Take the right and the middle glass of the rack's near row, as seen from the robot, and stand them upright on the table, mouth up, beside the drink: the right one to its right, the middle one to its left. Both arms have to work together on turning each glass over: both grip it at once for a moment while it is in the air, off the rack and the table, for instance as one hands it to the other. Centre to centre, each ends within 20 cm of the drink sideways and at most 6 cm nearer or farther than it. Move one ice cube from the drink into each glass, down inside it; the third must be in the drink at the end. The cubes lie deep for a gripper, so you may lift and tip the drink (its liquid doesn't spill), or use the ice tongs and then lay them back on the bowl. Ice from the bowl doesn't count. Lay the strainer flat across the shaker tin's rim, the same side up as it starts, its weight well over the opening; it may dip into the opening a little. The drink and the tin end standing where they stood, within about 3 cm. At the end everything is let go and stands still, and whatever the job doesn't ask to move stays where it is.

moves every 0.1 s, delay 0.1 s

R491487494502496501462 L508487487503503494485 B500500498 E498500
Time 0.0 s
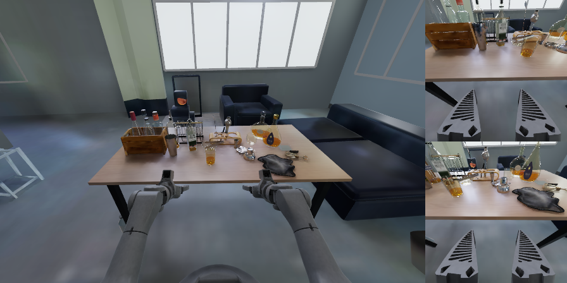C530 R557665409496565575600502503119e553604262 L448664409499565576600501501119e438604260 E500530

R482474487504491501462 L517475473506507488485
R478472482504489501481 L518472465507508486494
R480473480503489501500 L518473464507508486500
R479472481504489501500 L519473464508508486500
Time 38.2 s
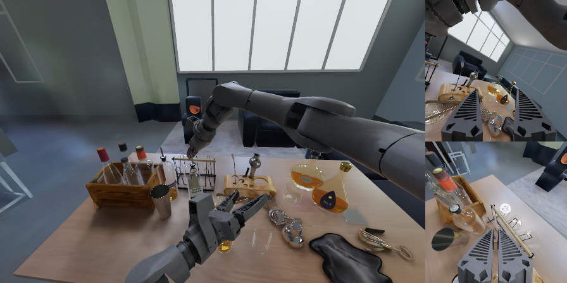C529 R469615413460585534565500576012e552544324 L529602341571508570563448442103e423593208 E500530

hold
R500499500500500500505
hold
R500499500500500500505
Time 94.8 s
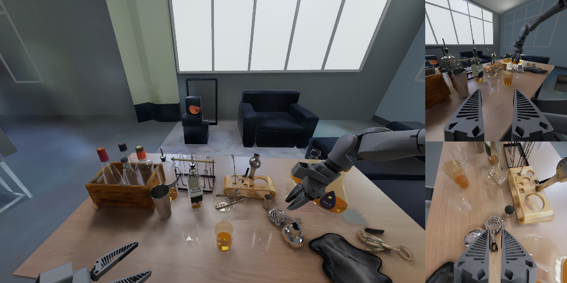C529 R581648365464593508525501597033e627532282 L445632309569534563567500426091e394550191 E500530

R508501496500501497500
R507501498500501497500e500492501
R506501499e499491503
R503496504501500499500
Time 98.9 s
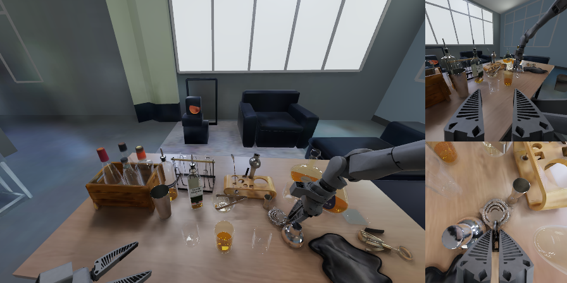C529 R586671361471596507527500596017e623536289 L445632309569534563567500426091e394550191 E500530

hold
hold
R500488500
R500476500
R501463502
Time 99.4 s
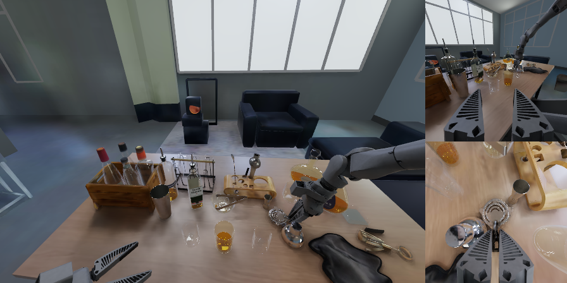C529 R586668361471596507526501596017e624534288 L445632309569534563567500426091e394550191 E500530

R501456503
R500450505
R500448505
R501467505e504495488
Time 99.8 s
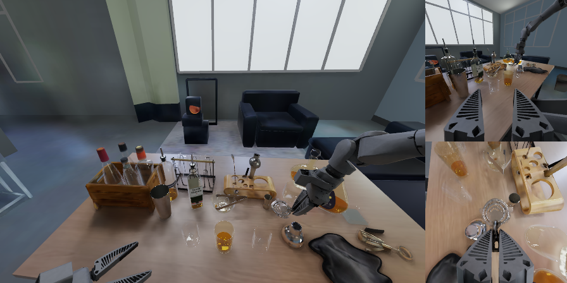C529 R587652360471596506526502597017e627528283 L445632309569534563567500426091e394550191 E500530

R501487505e502501494
hold
R500501498
hold
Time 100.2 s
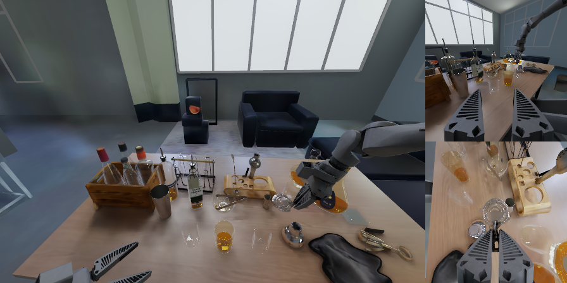C529 R587646362471595508527500596017e628527281 L445632309569534563567500426091e394550191 E500530

hold
R485496500
R471493500
R464489502
R478492503
R478492503502499500500
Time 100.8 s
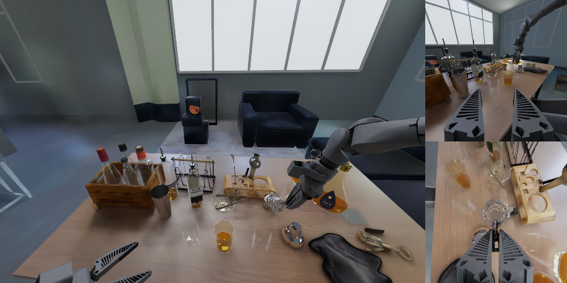C529 R577644361471596507527501596017e627525283 L445632309569534563567500426091e394550191 E500530

R470491503
R463489503
R478493502
R479495499
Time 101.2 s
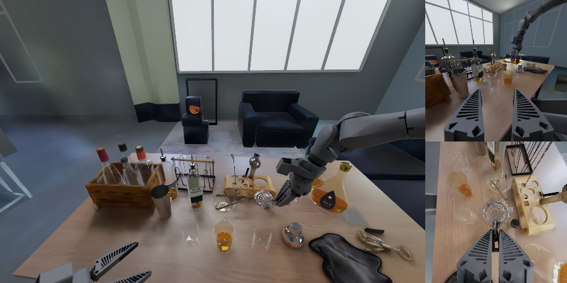C529 R566640362471595508526499597017e625523287 L445632309569534563567500426091e394550191 E500530

R470493500500500501500
R464491500
R479496499
R479496497500498500500
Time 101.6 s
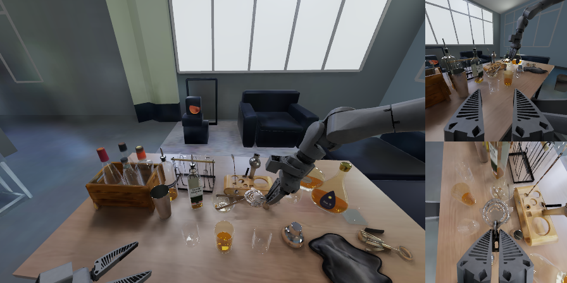C529 R555637361470595508526500597017e622521292 L445632309569534563567500426091e394550191 E500530

R470493497500497500500
R464492496500496499500
R479496497
R479497496499497499500
